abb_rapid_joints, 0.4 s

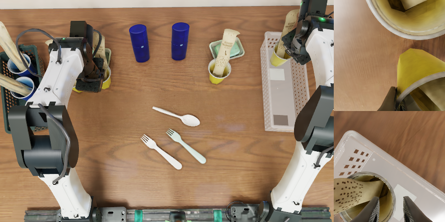R joints -9 128 110 -52 13 46, 495 -391 117, 28 -30 -91, -85 -51 -9, 25. L joints -1 116 91 -59 1 -82, 410 246 91, 10 -2 -100, 99 -14 10, 5. Camera 41 30 900, 32 0 -95, -2 -100 0
T_ROB_R: MoveAbsJ [-9.5,128.2,109.6,-51.7,13.3,46.5], vmax, fine, tool0;
T_ROB_R: g_MoveTo 24.6;
T_ROB_L: MoveAbsJ [-1.0,116.2,91.2,-59.0,1.4,-82.2], vmax, fine, tool0;
T_ROB_L: g_MoveTo 4.9;

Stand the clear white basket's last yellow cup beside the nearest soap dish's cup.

T_ROB_R: MoveAbsJ [-9.5,128.1,106.7,-48.4,13.3,46.6], vmax, fine, tool0;
T_ROB_R: g_MoveTo 25.5;
T_ROB_L: MoveAbsJ [-1.2,116.7,89.5,-56.8,1.2,-82.2], vmax, fine, tool0;
T_ROB_L: g_MoveTo 0.0;
